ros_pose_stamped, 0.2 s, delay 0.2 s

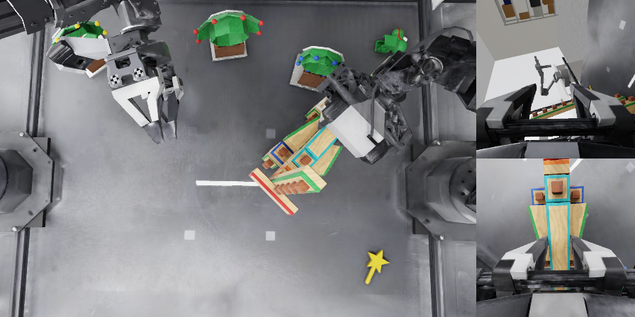R 92 -172 146, -28 32 -91, 70 71 4, 31. L 68 91 248, -94 -27 -19, 23 -10 -97, 52. Camera -7 -11 712, 9 -1 -100, 2 -100 1
right_pose: {position: {x: 0.0916, y: -0.1725, z: 0.1460}, orientation: {x: -0.365, y: -0.905, z: -0.099, w: 0.193}}
right_gripper: {position: 0.0313}
left_pose: {position: {x: 0.0681, y: 0.0915, z: 0.2481}, orientation: {x: -0.511, y: -0.578, z: 0.537, w: 0.340}}
left_gripper: {position: 0.0516}

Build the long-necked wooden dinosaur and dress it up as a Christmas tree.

right_pose: {position: {x: 0.0879, y: -0.1700, z: 0.1387}, orientation: {x: -0.373, y: -0.899, z: -0.092, w: 0.211}}
right_gripper: {position: 0.0000}
left_gripper: {position: 0.0519}
